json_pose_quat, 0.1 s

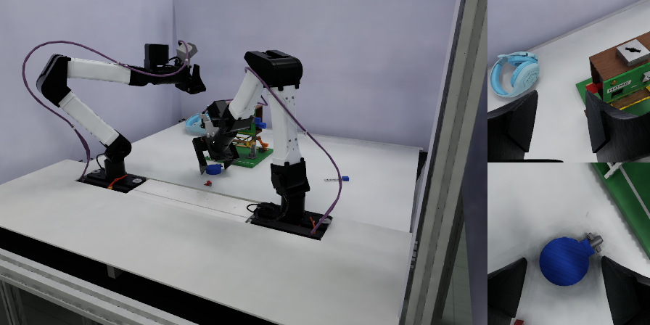R 198 52 19, 37 60 -71, 84 -54 -1, 87. L 316 173 278, 95 -30 -7, -31 -92 -22, 55. Camera -878 -591 513, 84 41 -36, 44 -90 0
{"right": {"position": [0.198, 0.052, 0.019], "rotation": [0.190, -0.812, -0.441, -0.334], "gripper": 0.087}, "left": {"position": [0.316, 0.173, 0.278], "rotation": [0.029, 0.707, -0.194, 0.680], "gripper": 0.055}}

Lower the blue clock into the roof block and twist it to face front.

{"right": {"gripper": 0.047}, "left": {"position": [0.316, 0.173, 0.277], "rotation": [0.029, 0.707, -0.193, 0.680]}}
